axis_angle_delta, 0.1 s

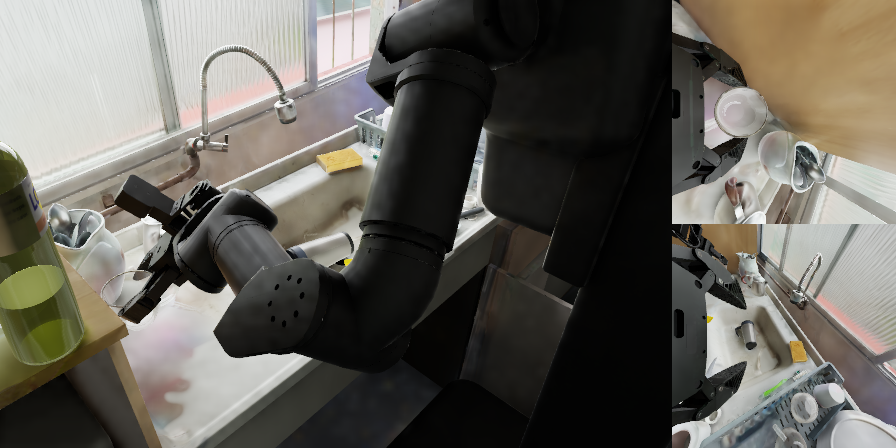R 356 -221 364, 56 38 -74, -25 -77 -58, 95. L 390 489 224, 50 52 -70, 73 -69 1, 82. Camera -278 683 817, 57 -58 -58, -71 -70 0

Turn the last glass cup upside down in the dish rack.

right position: -0.7 3.9 1.2; rotation: 0.74 -0.54 0.40 10.0
left position: -0.2 -2.9 3.9; rotation: -0.75 -0.58 -0.32 6.2; gripper: 4.1
